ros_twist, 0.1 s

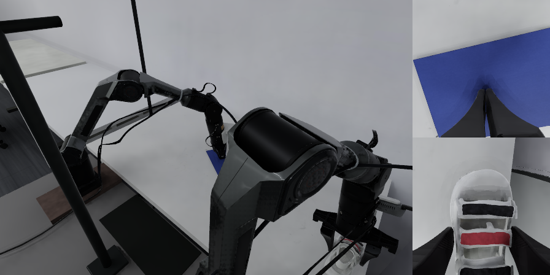R 260 -436 84, -1 -19 -98, 2 -98 19, 54. L 402 20 17, 17 -11 -98, -67 -74 -3, 0. Camera -138 -383 569, 61 54 -57, 66 -75 0

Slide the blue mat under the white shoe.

right_twist: {linear: {x: 0.000, y: 0.000, z: 0.000}, angular: {x: 0.00, y: 0.00, z: 0.00}}
right_gripper: {position: 0.014}
left_twist: {linear: {x: -0.046, y: -0.126, z: -0.003}, angular: {x: -0.08, y: -0.15, z: -0.41}}
left_gripper: {position: 0.000}
